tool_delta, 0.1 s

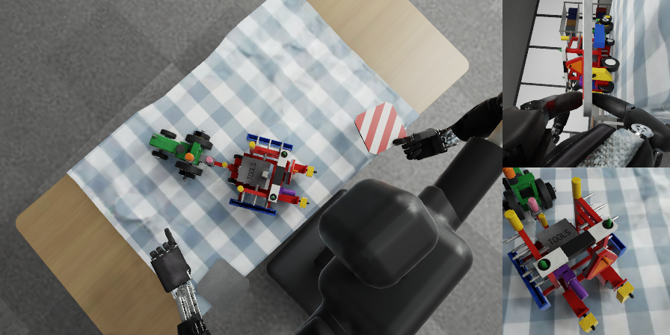R 407 1021 177, -99 -6 -11, -7 100 5, 5, tips 18 36 142, 1 68 136, -2 40 81, -17 39 79, -33 39 78. L -216 961 -83, -24 71 66, -7 -69 72, 42, tips 6 21 147, 21 85 138, 14 40 79, 28 40 75, 44 41 72. Camera 1104, 0 99 10, 100 0 0

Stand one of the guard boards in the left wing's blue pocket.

R501501508501500499495t500500500i500500500m500500500 L500500500500500500505i500499500
